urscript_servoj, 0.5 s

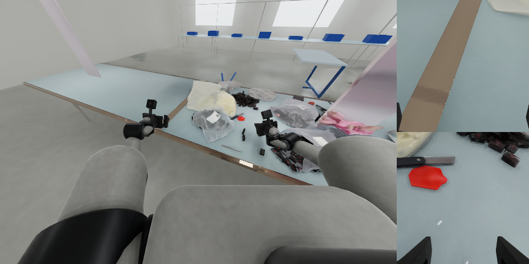R joints -2 65 -17 -115 43 10 19, 582 -319 83, 94 0 -35, 11 -95 29, 46. L joints 11 23 17 -133 19 55 -15, 580 281 125, 88 -15 -44, -17 -99 0, 89. Torso joints 560. Base. Camera 62 58 534, 70 0 -71, 0 -100 0
servoj([-0.0378, 1.1403, -0.3037, -2.0107, 0.7500, 0.1821, 0.3250]) # right
rq_move(123) # right
servoj([0.1835, 0.4099, 0.3032, -2.3280, 0.3354, 0.9619, -0.2698]) # left
rq_move(2) # left
set_torso([0.560])
set_base([0.000, 0.000, 0.0000])

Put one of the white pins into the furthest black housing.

servoj([0.1203, 0.6319, 0.0604, -2.0818, 0.5849, 0.7118, 0.3300]) # right
